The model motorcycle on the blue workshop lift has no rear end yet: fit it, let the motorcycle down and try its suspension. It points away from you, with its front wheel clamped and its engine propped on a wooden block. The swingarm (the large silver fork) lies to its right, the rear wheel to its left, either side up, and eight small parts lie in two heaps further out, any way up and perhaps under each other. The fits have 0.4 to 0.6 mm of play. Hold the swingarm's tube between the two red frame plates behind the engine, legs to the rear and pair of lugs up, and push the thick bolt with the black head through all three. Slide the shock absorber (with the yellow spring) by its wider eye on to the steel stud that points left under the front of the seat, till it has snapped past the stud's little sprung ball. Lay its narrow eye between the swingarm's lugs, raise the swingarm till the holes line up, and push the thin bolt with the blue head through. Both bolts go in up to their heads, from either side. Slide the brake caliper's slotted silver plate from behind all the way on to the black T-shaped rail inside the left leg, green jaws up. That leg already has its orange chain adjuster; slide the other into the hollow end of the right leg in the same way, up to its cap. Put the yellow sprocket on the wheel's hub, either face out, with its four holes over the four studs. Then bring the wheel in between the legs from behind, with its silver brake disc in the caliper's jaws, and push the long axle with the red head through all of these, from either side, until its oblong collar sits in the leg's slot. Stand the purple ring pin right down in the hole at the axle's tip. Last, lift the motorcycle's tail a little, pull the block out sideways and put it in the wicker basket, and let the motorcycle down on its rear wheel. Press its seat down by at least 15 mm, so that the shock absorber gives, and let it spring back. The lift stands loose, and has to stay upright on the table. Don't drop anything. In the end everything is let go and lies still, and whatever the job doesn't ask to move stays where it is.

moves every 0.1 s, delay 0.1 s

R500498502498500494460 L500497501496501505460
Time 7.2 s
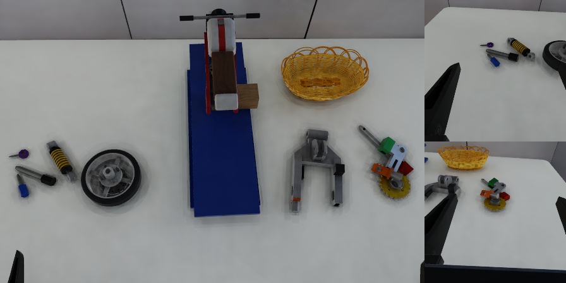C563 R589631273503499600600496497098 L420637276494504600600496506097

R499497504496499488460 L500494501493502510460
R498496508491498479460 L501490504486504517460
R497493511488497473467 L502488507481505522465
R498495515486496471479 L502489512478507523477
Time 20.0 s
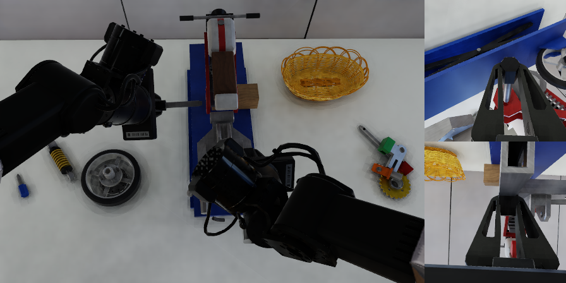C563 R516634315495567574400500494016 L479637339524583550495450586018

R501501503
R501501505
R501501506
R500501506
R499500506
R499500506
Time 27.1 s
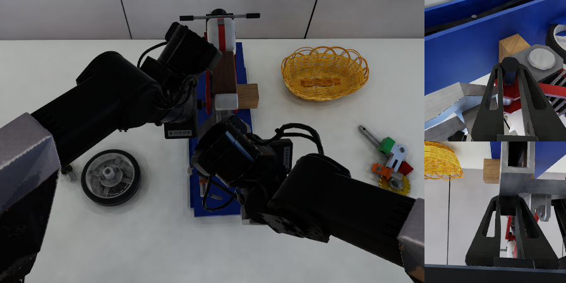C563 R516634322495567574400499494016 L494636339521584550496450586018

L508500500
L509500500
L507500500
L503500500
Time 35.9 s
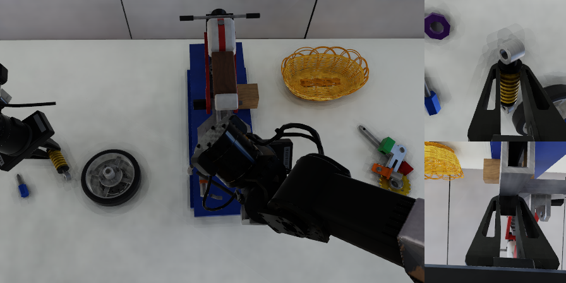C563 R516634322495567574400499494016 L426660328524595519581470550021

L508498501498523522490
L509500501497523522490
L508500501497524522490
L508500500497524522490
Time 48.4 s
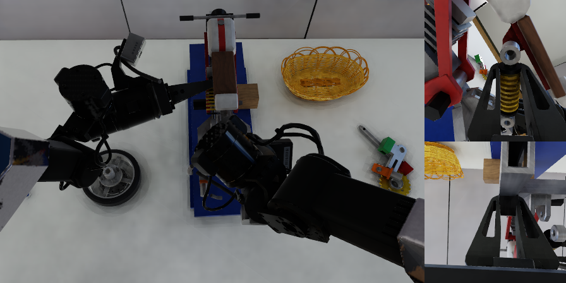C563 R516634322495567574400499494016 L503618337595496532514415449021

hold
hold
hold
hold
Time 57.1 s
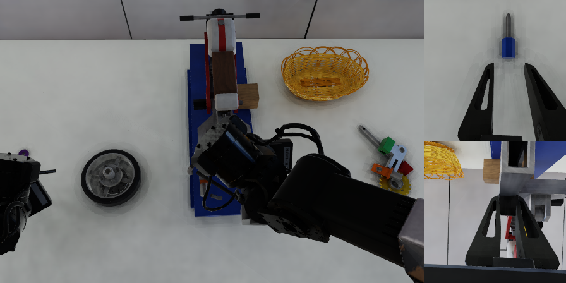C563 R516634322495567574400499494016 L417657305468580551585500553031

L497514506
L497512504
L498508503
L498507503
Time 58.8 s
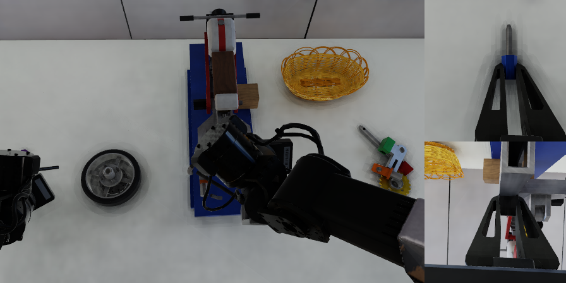C563 R516634322495567574400499494016 L415664309468580551585500553014

hold
L500500499500500500505
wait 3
L500496500
L500491500
L508480504499506500500
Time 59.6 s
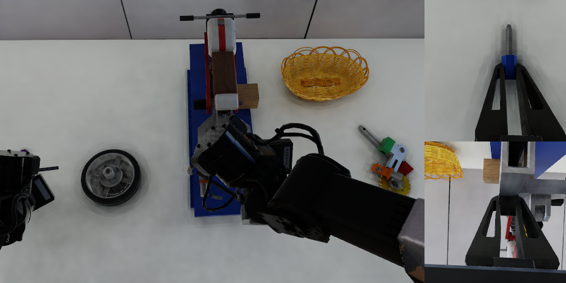C563 R516634322495567574400499494016 L414664309468580551585501553014

L516469511499512499500
L529460518497522498500
L537456521495528498500
L543458523496531498500
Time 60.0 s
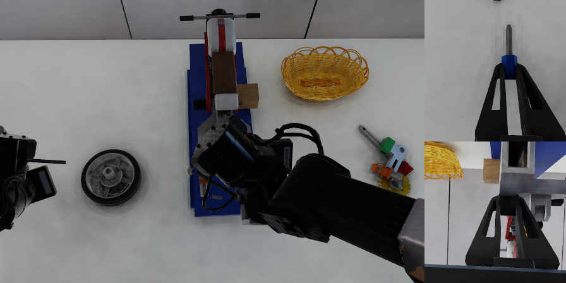C563 R516634322495567574400499494016 L422654311480584550595503532014

L544462523497532497500
L544470520497532497500
L543473518499532498500
L544476516500532497500
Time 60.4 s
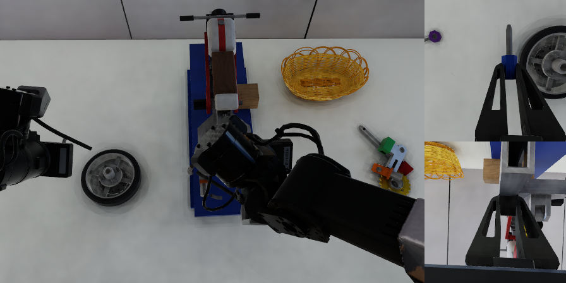C563 R516634322495567574400499494016 L439641319506587548599500486014

L545477515500532497500
L544480513501532497500
L544482512503532496500
L544485510504532495500
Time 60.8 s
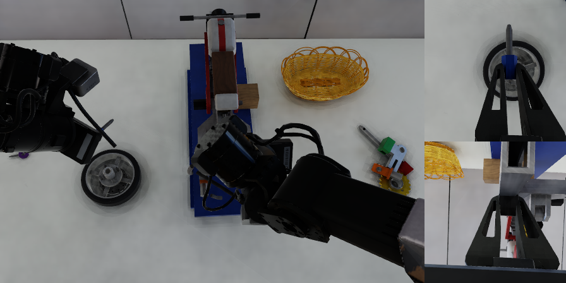C563 R516634322495567574400499494016 L457633323531587539582497443014

L544486509504531494500
L543490507505531494500
L543493507506531493500
L541499505507529492500
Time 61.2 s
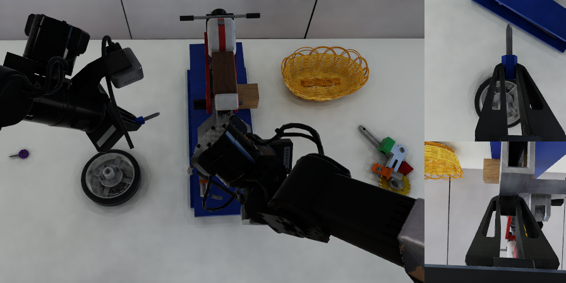C563 R516634322495567574400499494016 L474628326553581525548496412014

L540503504508528492500
L533505503507523493500
L528505503506518493500
L518503502504512495500
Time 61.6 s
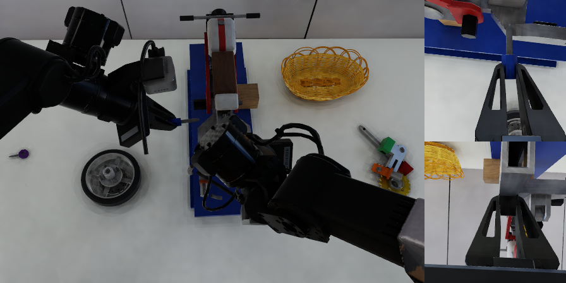C563 R516634322495567574400499494016 L488630326568573510513502401014

L512501502503508497500
L506499502502503499500
L503498501
L501498500
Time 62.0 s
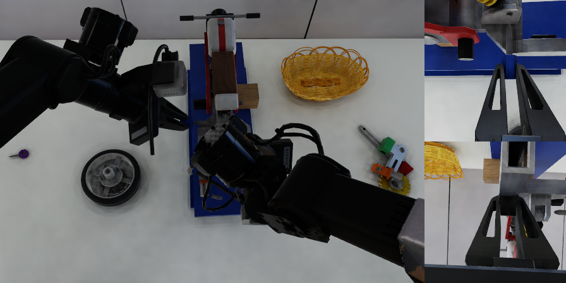C563 R516634322495567574400499494016 L492631327571571506504504400014

L501498501
L501497501
L501497500
L501498500
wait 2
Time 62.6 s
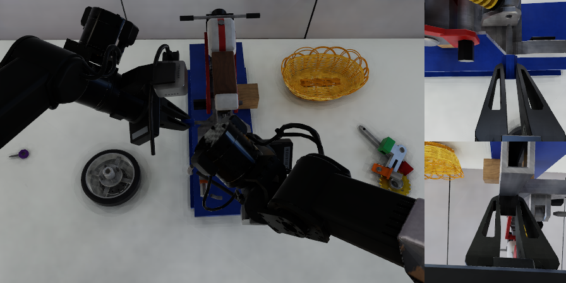C563 R516634322495567574400499494016 L492631327571571506504505400014

hold
L501499500501499500500
L503499500502498501500
L505499500
L506500500
L505501501
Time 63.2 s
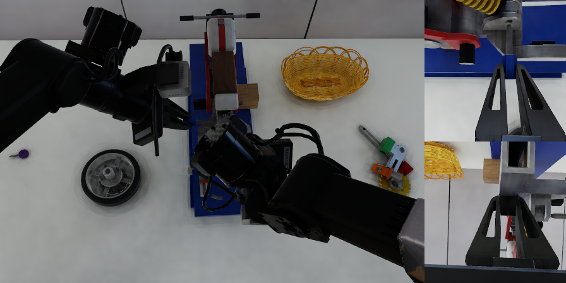C563 R516634322495567574400499494016 L493630326570571508505506400014

L505501502
L505500502
L505501502
L505500501
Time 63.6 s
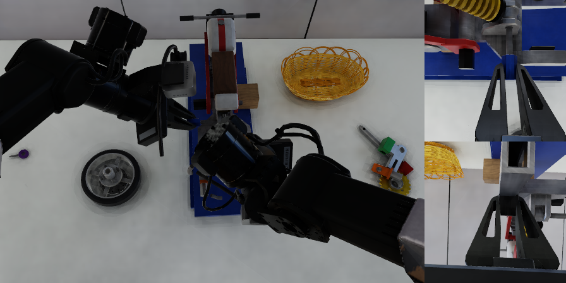C563 R516634322495567574400499494016 L495630327570571508505506400014

L505500501
L506500501
L506500501
L504500501
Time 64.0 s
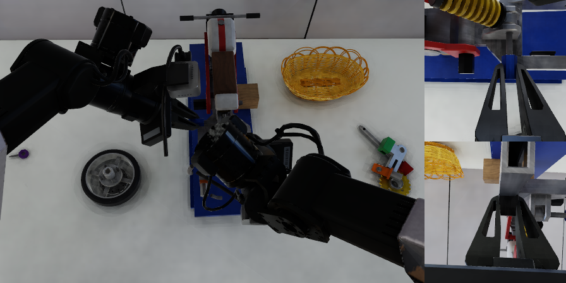C563 R516634322495567574400499494016 L496631327570571509506506400014

L502499501
hold
hold
hold
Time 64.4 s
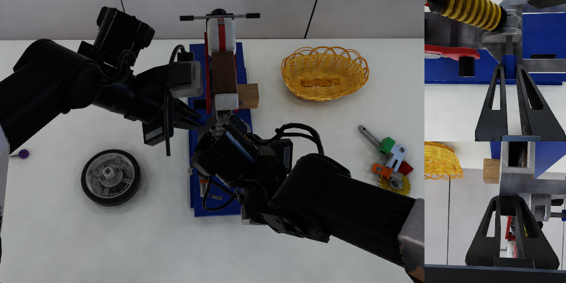C563 R516634322495567574400499494016 L497631327570571508505507400014

hold
L503500501
L505500501
L506500501
L506500501
L506500500
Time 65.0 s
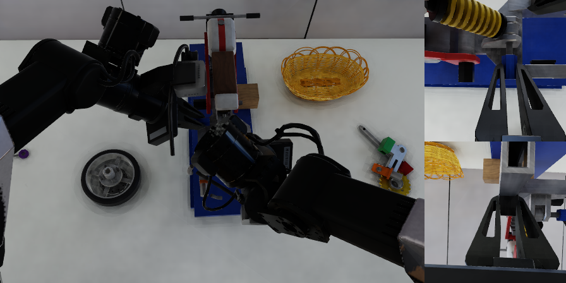C563 R516634322495567574400499494016 L499631327570571508505506400014

L506500500
L506500500
L506500501
L506500501
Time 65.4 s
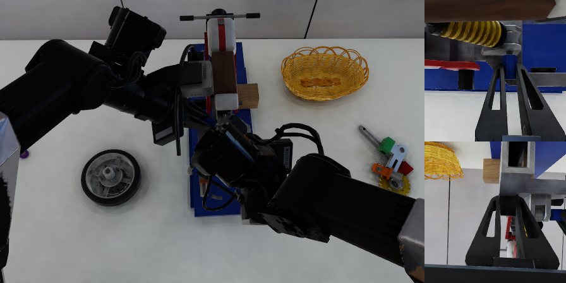C563 R516634322495567574400499494016 L501631327570571508506506400014

L505499500
L503500500
L503499500
L503499500
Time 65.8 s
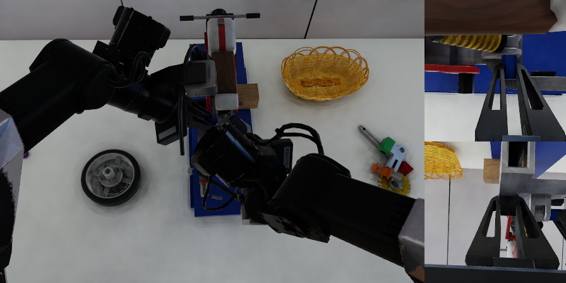C563 R516634322495567574400499494016 L501631327569571509506506400014

L503500500
L503500500
L503499500
L503500500
L502500500
L502500500
L502499500
L502500500
L502500500
L502499500
R500500500500500500529 L502500500501501500514
R500500500500500500529 L502500500501501500509
R501500500499500499523
R502503500 L494502501
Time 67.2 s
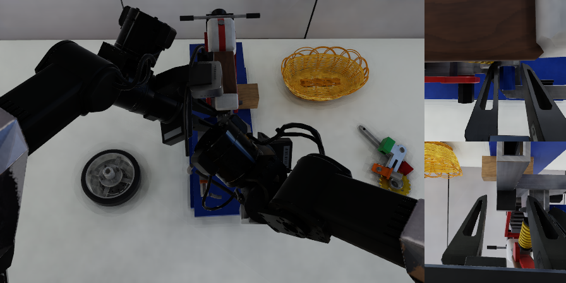C563 R515633322494566575400498494042 L504630327571570509504508400024

R502503500 L495502501
R502503500 L497501501
R501503500 L498501500
R501498496 L496497500
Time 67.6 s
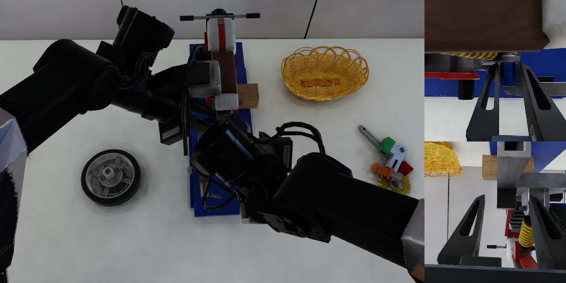C563 R515633322495566575400499494044 L503630327570571509505507400023

R501494492500501500500 L493494499500501500500
R507482492499505504500 L488486497503503499500
R513472493497509506500 L484480495505506498500
R524465503494516510500 L487478489513513495500
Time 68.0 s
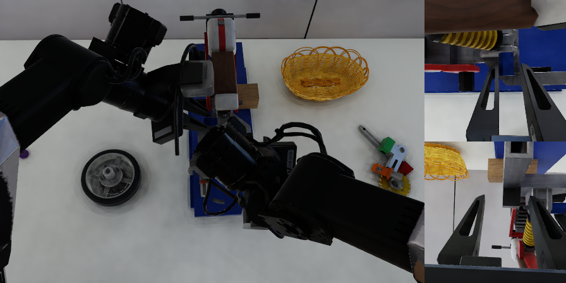C563 R517630319498568573400498499044 L500628326570571507501509400023

R531464513491522513500 L492481485519520493500
R539472519490527514500 L495490480521522493500
R541482520489529514500 L496495481521522492500
R543494518489531513500 L495500480522522492500
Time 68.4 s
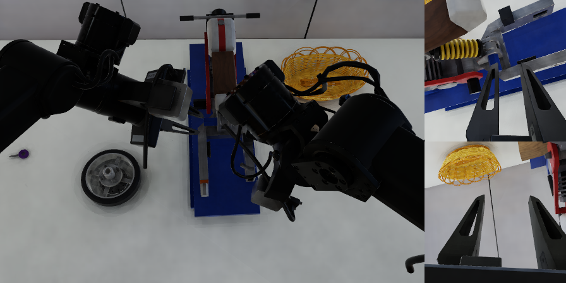C563 R530618322505577563407481531044 L497622320578562503475536410023

R543500518490532514500 L494502480523521492500
R543508516489532513500 L494505478523520491500
R543511515489533513500 L494507478523519491500
R543517514490533512500 L493512478523517491500
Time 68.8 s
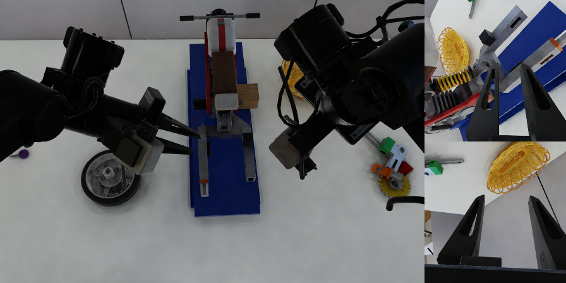C563 R546617327513588547435472570044 L495623312585552497457567440023

R543521512490534512500 L493515478523516491500
R543525508490534511500 L494516480519513492500
R543527506490534511500 L495515484514511494500
R543532504490534511500 L496511489509507496500
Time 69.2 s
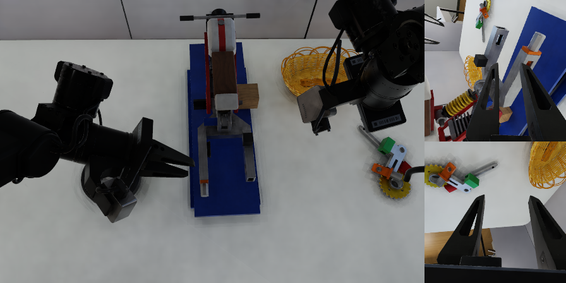C563 R561625331513595530480473594044 L493628304590543492456586473023

R543537503490535511500 L497507494506504497500
R540544501491534510500 L499502497503502498500
R537548501492532509500
R531545498493526507500
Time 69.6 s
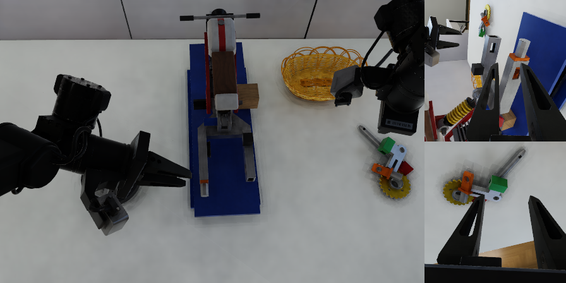C563 R576640333508599513529485595044 L492631302591541490458589482023

R526540498494521506500
R517528498495514505500
R511519499496509503500
R506509500498505501500
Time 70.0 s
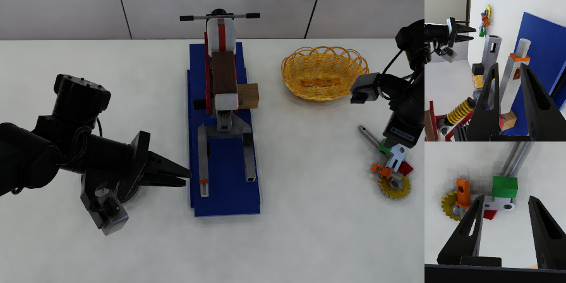C563 R584653332503600504553495585044 L492631302591541490458589482023

R502504500
hold
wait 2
R500507498501500500500
R500513497
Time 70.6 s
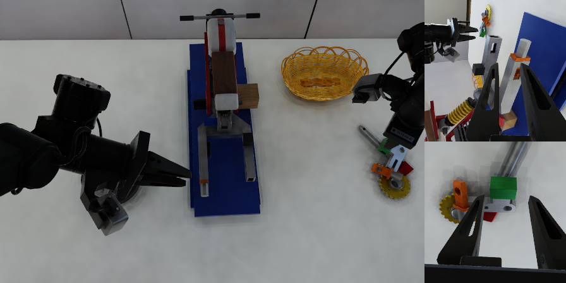C563 R585655333502600504555496583044 L492631302591541490458589482023

R500509496
R500506498
R500506500
R500508500
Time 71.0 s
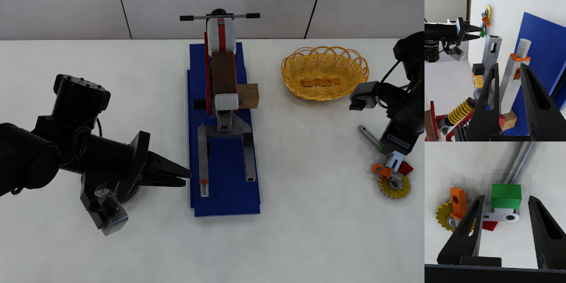C563 R585659332502600504555495583044 L492631302591541490458589482023

R500507500
R500505500
R500505499
R500507500
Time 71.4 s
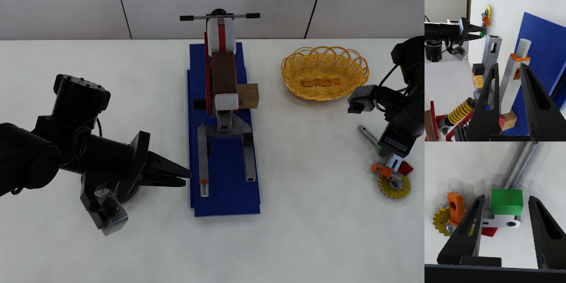C563 R585661332502600504555495583044 L492631302591541490458589482023

R500506500
R500503500
hold
hold
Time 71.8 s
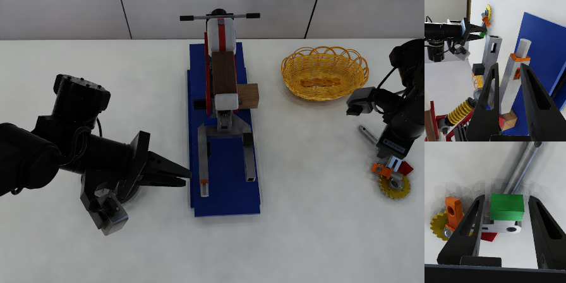C563 R585663332502600504555495583044 L492631302591541490458589482023

hold
R500500500500500499460
R500500500500500499460
R500500500500500500470
R500500500500500500473
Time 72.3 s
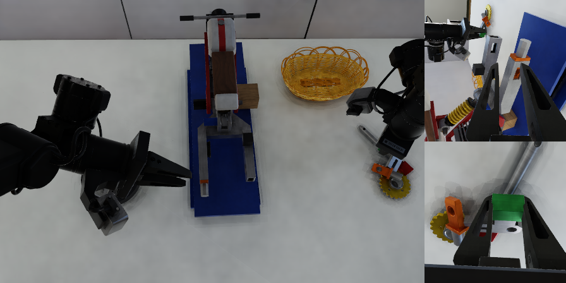C563 R585663332502600504555495583028 L492631302591541490458589482023

R500500500500500500473
R500500500500500500473
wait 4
R500495500
R501490500
R499480498501499500490
R497472497503497500490
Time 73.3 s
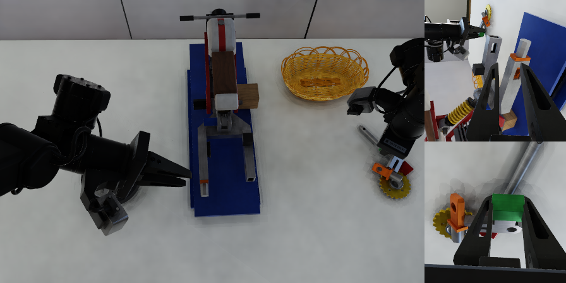C563 R585662331502600503555496583028 L492631302591541490458589482023

R490460483507492500490
R484451470511487500490
R476446457513482499490
R472443455514480499490
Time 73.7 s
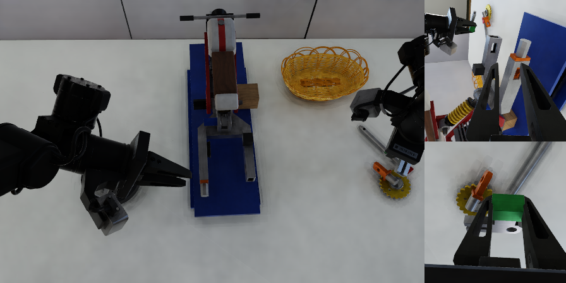C563 R582650324502600509545491589028 L492631302591541490458589482023

R463451455514475498490
R457460455513470496490
R453473457509466495490
R452482460506464494490
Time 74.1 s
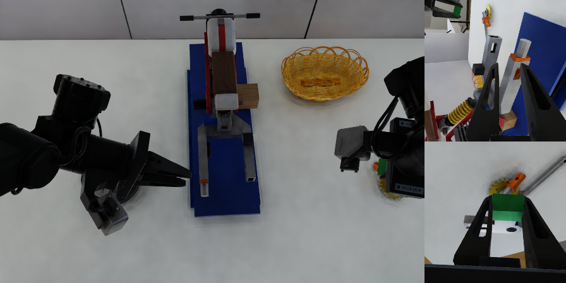C563 R567635308501597523511477597028 L492631302591541490458589482023

R452493465503463493490
R452501467500463493490
R454508470497464493490
R456513473495464493490
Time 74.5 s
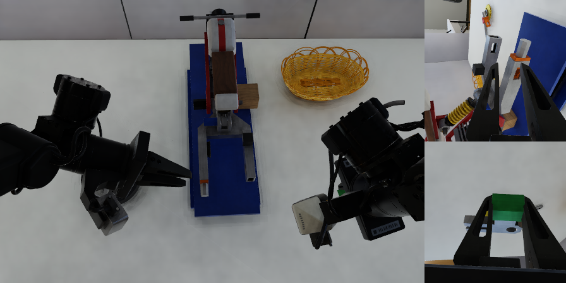C563 R549633294497597526462475589028 L492631302591541490458589482023

R457520476494464493490
R457523478493464493490
R459530482492465494490
R460536486491466495490
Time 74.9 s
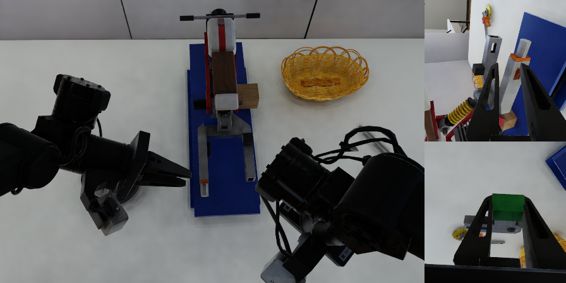C563 R534640285496599516421487560028 L492631302591541490458589482023

R462544491490466495490
R463550493489466495490
R471550495490474495490
R478546496493481495490
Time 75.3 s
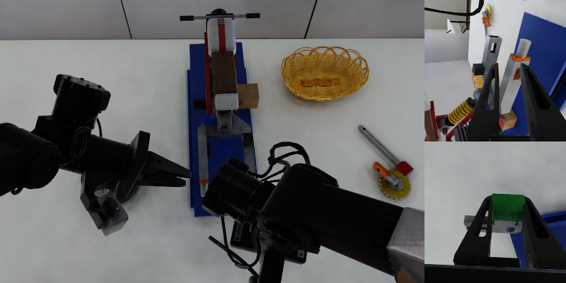C563 R520655281496600501402496518028 L492631302591541490458589482023

R489531498496490497490
R496518498498497498490
R500507499
R500503500
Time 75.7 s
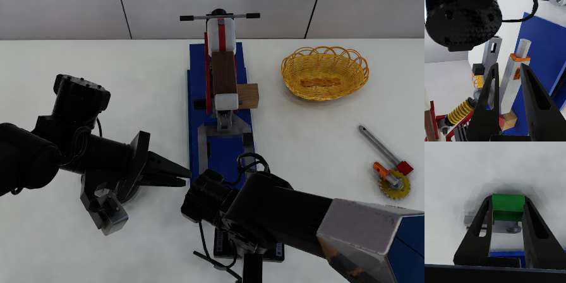C563 R516665280499600496400500506028 L492631302591541490458589482023

hold
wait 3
R499500500500500501516
R499500500500500501516
R500500500500500500514
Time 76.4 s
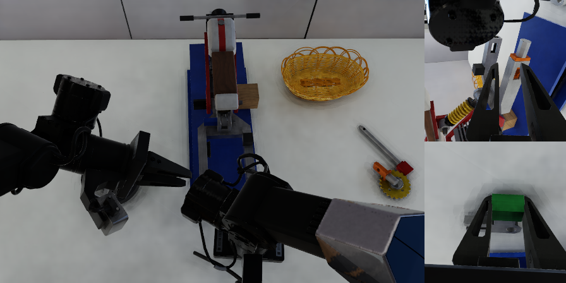C563 R515666281499600497400499506035 L492631302591541490458589482023

R502500499
hold
hold
hold
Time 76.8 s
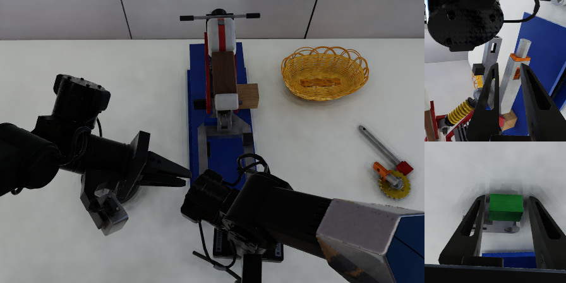C563 R515666281498600496400499506043 L492631302591541490458589482023

R500496500
R500492501
R498479504499502503500
R497469506498504506500
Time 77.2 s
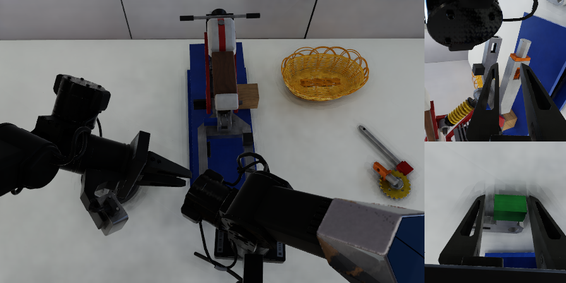C563 R516664280500600495400501506043 L492631302591541490458589482023

R496457512494511514500
R497450517490518520500
R499450524489521524500
R500454526489520525500
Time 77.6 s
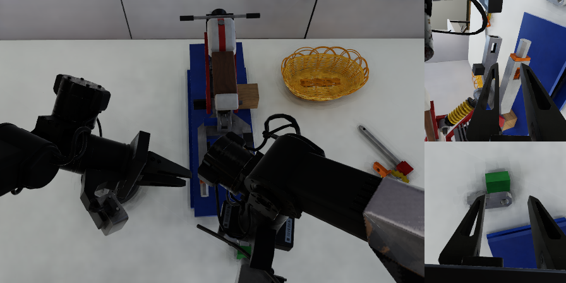C563 R514650283480597483404484522043 L492631302591541490458589482023

R503460526489519525500
R504463527489518526500
R506466528490517527500
R509470528491516527500
